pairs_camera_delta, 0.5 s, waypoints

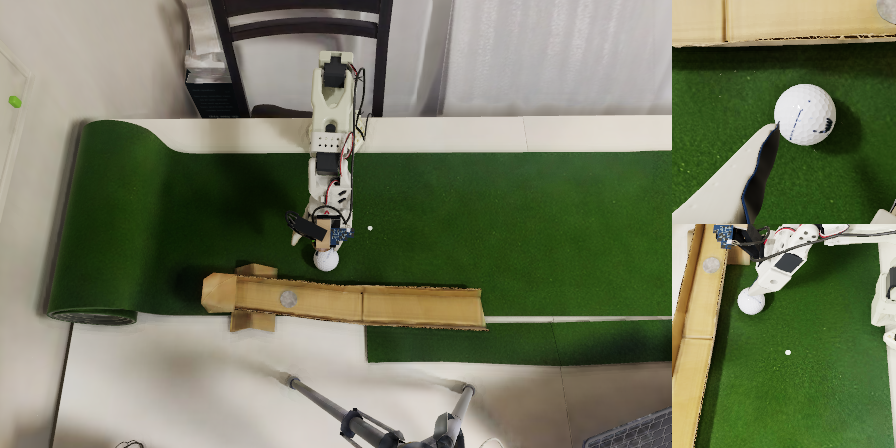R -19 33 787, -1 74 67, -100 -2 1, 59. Camera 834, -1 -33 -94

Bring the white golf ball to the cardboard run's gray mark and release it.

position x=+18 y=-9 z=+16 rotation rx=-0.8 ry=-1.2 rz=-3.8 grip=+11
